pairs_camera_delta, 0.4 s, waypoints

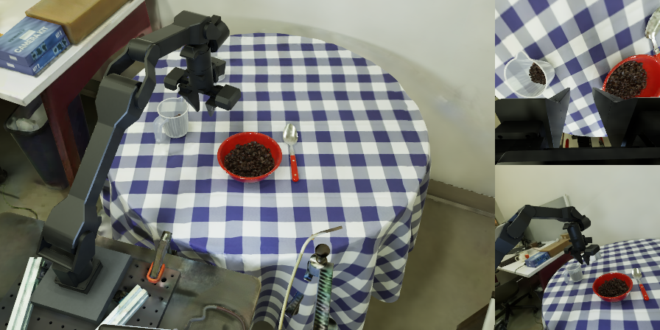R -109 -139 1163, 1 64 77, 88 35 -31, 35. Camera 903, -1 -67 -74

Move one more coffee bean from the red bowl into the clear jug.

position x=+104 y=+76 z=-28 rotation rx=-2.3 ry=+6.3 rz=+9.0 grip=+14
